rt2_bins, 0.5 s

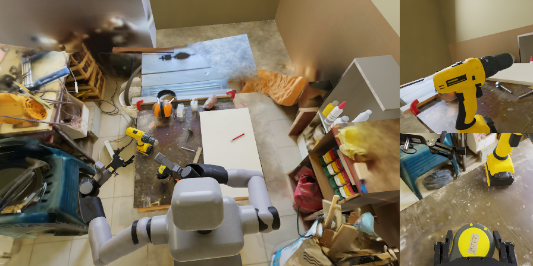R 337 199 79, 41 61 -68, 81 -59 -4, 65. L 444 386 105, 74 -67 -7, -67 -72 -17, 70. Camera -110 5 1260, 48 -2 -87, -9 -100 -3

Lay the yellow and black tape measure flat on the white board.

0 191 53 143 131 125 126 169 128 128 128 128 128 128 1
